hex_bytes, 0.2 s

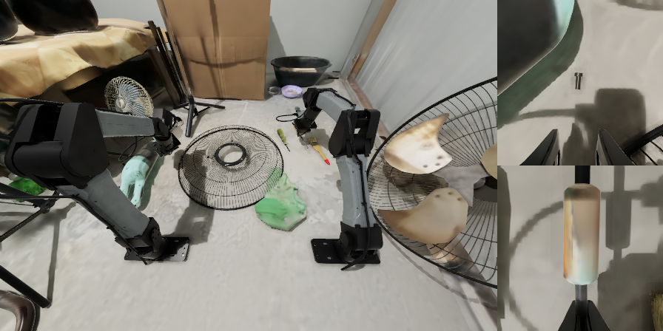R 274 499 617, -6 97 25, 98 2 17, 5. L -399 483 483, -40 83 39, 66 -3 75, 25. Camera 548, -1 78 62, 100 1 0

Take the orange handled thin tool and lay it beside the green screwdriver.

7ED80F85B7EB8037D8FFF80181088186381A7C3BB9
